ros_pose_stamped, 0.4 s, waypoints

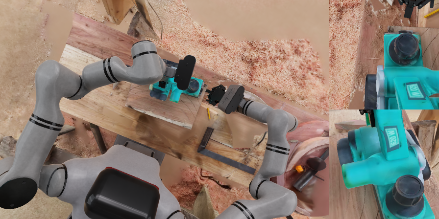R 401 -177 123, 6 56 -83, 99 -13 -1, 0. L 383 8 184, 3 -17 -99, -99 -12 -1, 34. Camera 322 -4 920, -8 -4 -100, 39 -92 0
right_pose: {position: {x: 0.4012, y: -0.1768, z: 0.1231}, orientation: {x: -0.721, y: -0.629, z: -0.216, w: 0.197}}
right_gripper: {position: 0.0000}
left_pose: {position: {x: 0.3826, y: 0.0081, z: 0.1840}, orientation: {x: 0.745, y: -0.662, z: 0.066, w: 0.053}}
left_gripper: {position: 0.0344}

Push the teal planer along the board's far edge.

right_pose: {position: {x: 0.4012, y: -0.1771, z: 0.1228}, orientation: {x: -0.720, y: -0.629, z: -0.216, w: 0.197}}
right_gripper: {position: 0.0642}
left_pose: {position: {x: 0.3819, y: 0.0085, z: 0.1843}, orientation: {x: 0.746, y: -0.661, z: 0.065, w: 0.053}}
left_gripper: {position: 0.0561}
